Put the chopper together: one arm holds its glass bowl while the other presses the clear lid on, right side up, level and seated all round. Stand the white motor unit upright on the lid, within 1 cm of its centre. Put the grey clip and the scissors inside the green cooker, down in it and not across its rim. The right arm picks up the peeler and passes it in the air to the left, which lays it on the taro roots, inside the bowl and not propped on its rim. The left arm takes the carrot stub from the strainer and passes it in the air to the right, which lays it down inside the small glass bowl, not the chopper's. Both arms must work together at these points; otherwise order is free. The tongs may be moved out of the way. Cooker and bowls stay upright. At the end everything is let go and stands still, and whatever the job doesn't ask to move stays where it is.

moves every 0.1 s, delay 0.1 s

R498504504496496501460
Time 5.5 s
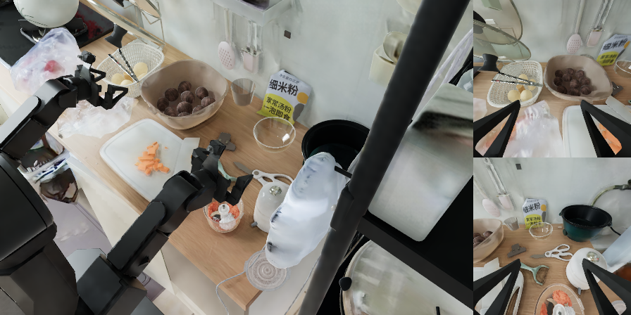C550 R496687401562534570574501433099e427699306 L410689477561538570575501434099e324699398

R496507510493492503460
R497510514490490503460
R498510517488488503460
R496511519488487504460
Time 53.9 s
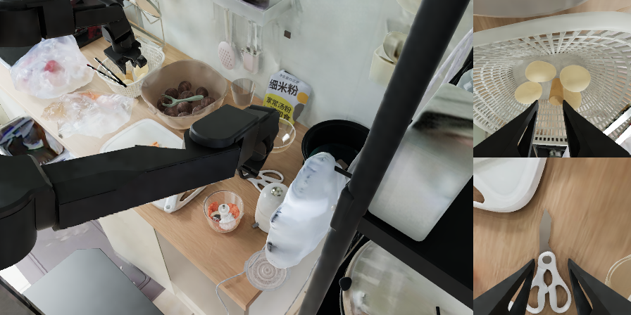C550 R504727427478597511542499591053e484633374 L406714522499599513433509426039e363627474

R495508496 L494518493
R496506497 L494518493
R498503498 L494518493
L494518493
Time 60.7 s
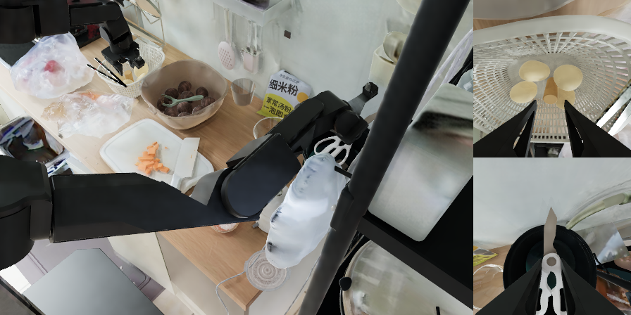C550 R570683423552578534556499417030e498637346 L405714520498599512433507426045e361625475

R501495502
hold
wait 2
R500513500 L500503500
R500526500 L500505501
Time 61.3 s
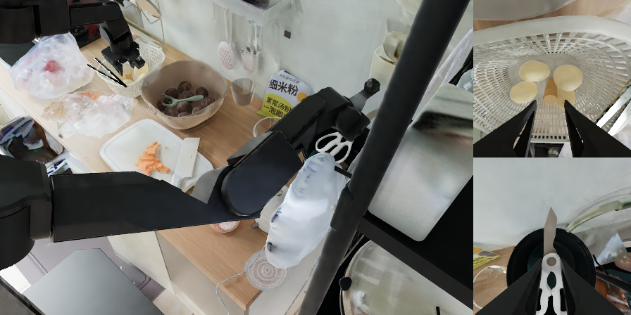C550 R571681424553577535556499417030e498636347 L405714520498599512433507426045e361625475

R498537498 L498508501
R497539496 L497509502
R497535493498501502490 L499508501
R498530493498502502490 L499508499500499502493
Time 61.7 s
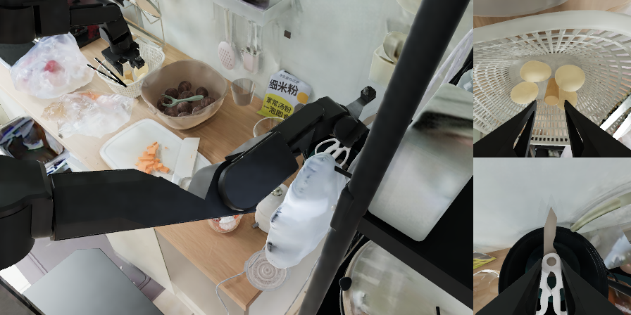C550 R571689426553576536557499418030e496638350 L405715521499599512433508426045e362625474

R498525495 L499509499499500502493
R497523497 L499510499499500502495
R497519497 L498509500
R498515495 L499507499
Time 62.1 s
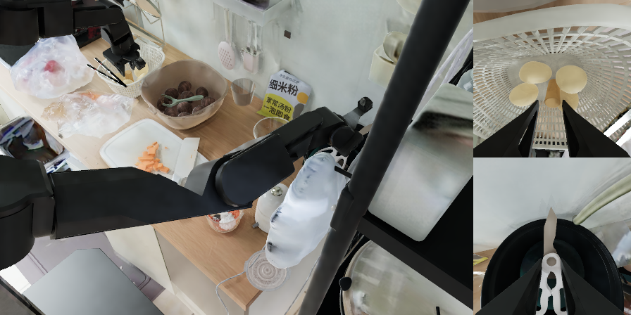C550 R571696425553577535556499417030e495639353 L405716521499599511433507427038e364625474

R499513496 L498508499
R499514497 L498509499
R498515497 L498510499
R498513498 L498510499
